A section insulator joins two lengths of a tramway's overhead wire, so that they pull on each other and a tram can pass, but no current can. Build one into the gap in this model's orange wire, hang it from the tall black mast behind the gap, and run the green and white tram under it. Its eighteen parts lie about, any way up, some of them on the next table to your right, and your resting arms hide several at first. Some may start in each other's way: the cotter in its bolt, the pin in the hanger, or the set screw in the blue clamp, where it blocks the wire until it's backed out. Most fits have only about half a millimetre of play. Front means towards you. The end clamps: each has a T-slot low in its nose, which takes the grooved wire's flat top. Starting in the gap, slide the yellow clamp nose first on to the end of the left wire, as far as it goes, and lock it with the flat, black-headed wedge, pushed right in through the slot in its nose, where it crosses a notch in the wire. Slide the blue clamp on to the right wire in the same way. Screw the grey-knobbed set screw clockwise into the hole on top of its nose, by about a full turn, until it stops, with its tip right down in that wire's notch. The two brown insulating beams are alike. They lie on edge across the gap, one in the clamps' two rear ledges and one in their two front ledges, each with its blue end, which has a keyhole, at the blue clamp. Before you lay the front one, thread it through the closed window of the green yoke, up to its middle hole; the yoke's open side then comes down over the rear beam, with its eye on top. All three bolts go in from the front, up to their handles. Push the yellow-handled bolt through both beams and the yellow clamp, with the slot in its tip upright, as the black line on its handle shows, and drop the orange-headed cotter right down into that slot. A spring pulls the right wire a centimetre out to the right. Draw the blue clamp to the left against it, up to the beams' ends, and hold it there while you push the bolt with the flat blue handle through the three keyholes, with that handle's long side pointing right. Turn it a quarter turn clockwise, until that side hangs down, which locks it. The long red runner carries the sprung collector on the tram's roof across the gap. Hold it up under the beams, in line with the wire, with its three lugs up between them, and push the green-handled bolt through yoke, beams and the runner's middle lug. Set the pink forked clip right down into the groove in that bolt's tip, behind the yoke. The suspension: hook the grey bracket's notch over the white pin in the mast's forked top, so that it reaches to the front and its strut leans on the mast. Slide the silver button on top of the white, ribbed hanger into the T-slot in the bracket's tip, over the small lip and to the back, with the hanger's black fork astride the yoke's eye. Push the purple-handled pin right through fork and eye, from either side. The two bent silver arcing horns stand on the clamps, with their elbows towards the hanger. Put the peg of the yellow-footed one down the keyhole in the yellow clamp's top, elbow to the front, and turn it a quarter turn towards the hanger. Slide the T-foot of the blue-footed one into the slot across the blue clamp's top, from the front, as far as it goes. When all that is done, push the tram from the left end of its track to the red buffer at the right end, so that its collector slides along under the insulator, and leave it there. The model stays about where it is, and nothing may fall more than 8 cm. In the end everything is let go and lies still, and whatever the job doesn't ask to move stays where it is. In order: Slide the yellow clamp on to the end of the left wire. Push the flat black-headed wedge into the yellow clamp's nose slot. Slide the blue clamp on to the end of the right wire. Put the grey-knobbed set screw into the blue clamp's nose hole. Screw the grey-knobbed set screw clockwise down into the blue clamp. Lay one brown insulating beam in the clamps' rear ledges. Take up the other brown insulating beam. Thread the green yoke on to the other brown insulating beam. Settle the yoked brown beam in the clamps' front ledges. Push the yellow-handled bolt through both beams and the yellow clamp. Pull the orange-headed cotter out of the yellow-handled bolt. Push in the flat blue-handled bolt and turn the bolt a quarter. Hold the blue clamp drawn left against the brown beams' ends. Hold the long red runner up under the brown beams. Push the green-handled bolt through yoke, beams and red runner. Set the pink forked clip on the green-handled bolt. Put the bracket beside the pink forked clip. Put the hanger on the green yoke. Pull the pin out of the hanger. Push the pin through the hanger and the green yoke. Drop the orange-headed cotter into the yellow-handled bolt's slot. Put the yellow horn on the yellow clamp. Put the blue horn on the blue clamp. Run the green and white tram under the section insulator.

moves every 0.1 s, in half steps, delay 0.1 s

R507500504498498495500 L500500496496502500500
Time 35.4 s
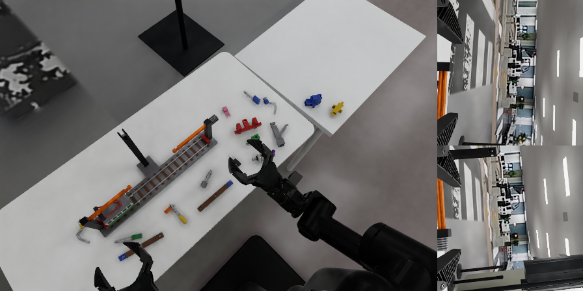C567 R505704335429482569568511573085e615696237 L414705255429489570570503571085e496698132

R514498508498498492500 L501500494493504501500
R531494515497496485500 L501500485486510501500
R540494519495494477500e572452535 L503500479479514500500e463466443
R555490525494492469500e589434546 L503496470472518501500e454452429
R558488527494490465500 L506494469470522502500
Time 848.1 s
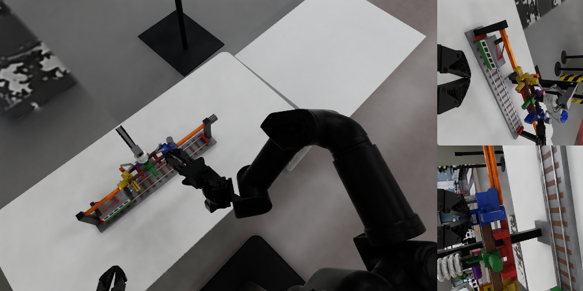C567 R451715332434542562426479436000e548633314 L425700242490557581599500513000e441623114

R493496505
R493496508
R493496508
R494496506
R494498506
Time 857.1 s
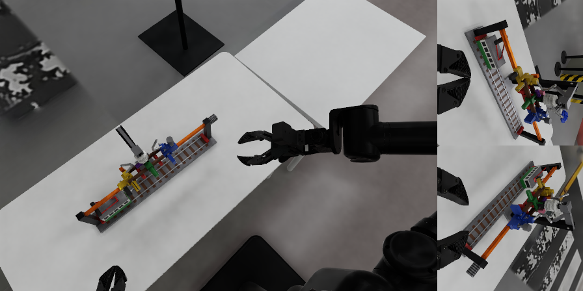C567 R509701328421559514508488599039e635625294 L425700242490557581599500513000e441623114

R515498501487508507500
R518498505487510507500
R512502502492506502500
R510502503492504502500
R510498503491504504500
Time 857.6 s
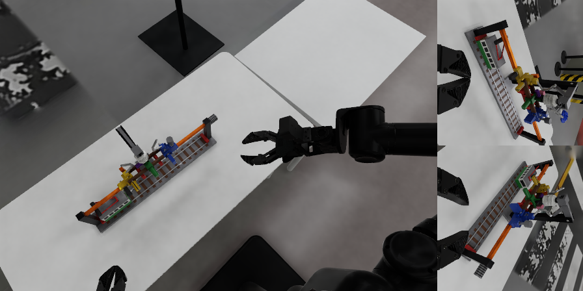C567 R512701328419557513514498599039e637624292 L425700242490557581599500513000e441623114

R509500505496504503500
R503500504
hold
hold
hold
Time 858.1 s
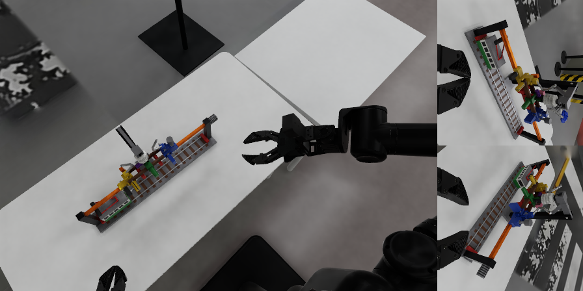C567 R513701328419557513516501599039e637623291 L425700242490557581599500513000e441623114

L493510505503500499500
L485520510504500500500
L473544515509498500500
L466558520512498500500
L475552512505498498500
L473550512507498499500
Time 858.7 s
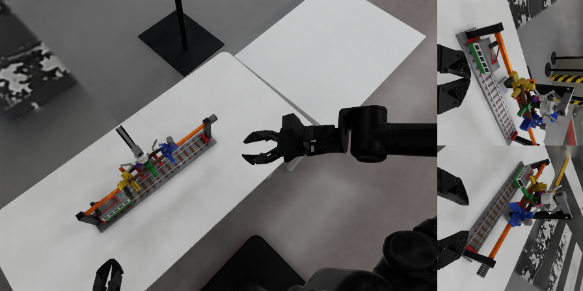C567 R513701328419557513516500599039e637623291 L420707247489551585599500513000e437631117

L466552520511498501500
L463570518510498499500
L474550511507498499500
L472548510506498501500
L465552517509498500500
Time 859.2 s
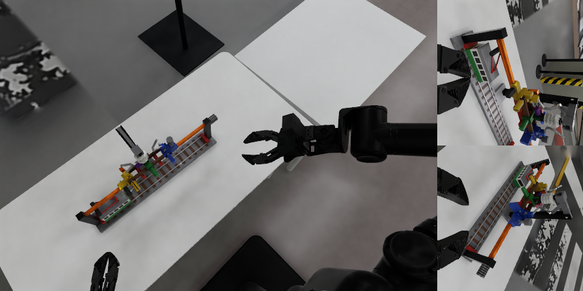C567 R513701328419557513516500599039e637623291 L412718252487543589599500514000e434643123

L461566522511498501500
L472550510506498501500
L472550510506498501500
L465552517511498501500
L462566520511498501500
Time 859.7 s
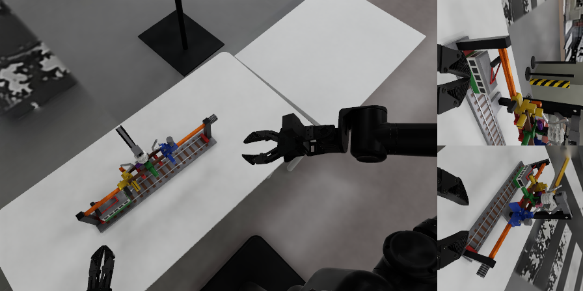C567 R513701328419557513516500599039e637623291 L404729257486534593599500515000e433656131

L470550509506498501500
L469548510506496501500
L464552519509498500500
L463562525511498501500
L459552525508496502500
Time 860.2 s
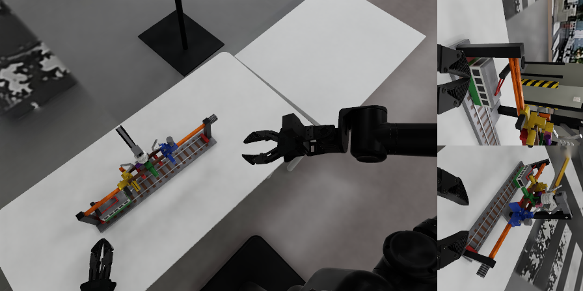C567 R513701328419557513516500599039e637623291 L397742263485525596599499515000e435671143

L466544525505496503500
L471532520505496503500
L478522515
L481514514
L484506516
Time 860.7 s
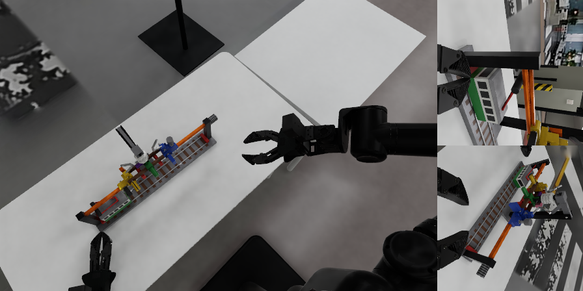C567 R513701328419557513516500599039e637623291 L391751269483521596599499517000e441683158

L489502519
L491502516
L492502514
L493502512
L495502513
